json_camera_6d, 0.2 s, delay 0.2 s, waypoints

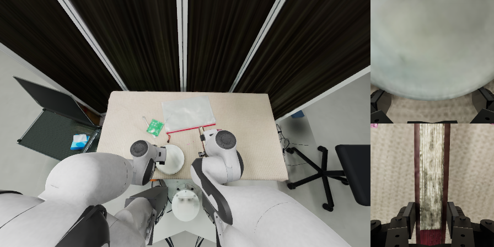R 131 170 754, -1 36 93, 97 -23 10, 32. L -184 218 831, -1 37 93, -1 93 -37, 85. Camera 866, 0 -36 -93
{"right": {"position": [0.131, 0.170, 0.754], "rotation": [-0.246, -0.906, 0.344, 0.969, -0.226, 0.098], "gripper": 0.032}, "left": {"position": [-0.184, 0.218, 0.831], "rotation": [1.000, 0.015, 0.006, -0.012, 0.929, -0.370], "gripper": 0.085}}

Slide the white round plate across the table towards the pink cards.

{"right": {"position": [0.139, 0.163, 0.757], "rotation": [0.011, -0.935, 0.356, 1.000, 0.012, 0.003], "gripper": 0.013}, "left": {"position": [-0.123, 0.227, 0.825], "rotation": [1.000, 0.025, 0.008, -0.020, 0.933, -0.360], "gripper": 0.085}}
